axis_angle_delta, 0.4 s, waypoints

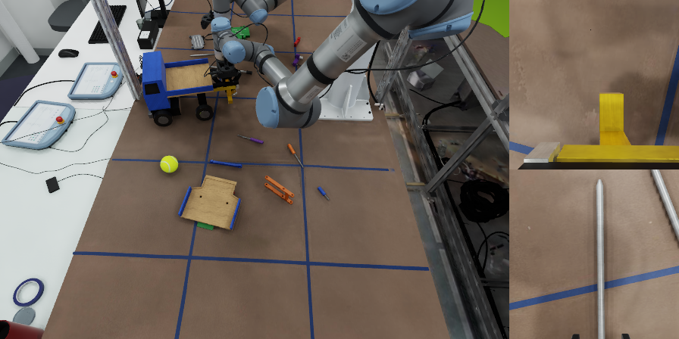R 571 -224 105, -1 1 -100, -22 -97 0, 41. L 542 14 76, -2 -1 -100, 97 23 -2, 20. Camera 379 1118 998, 2 -57 -82, -100 -3 0

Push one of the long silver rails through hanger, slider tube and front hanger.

right position: 3.1 -0.8 -6.0; rotation: 0.24 0.97 -0.01 4.3; gripper: 3.1
left gripper: 0.0
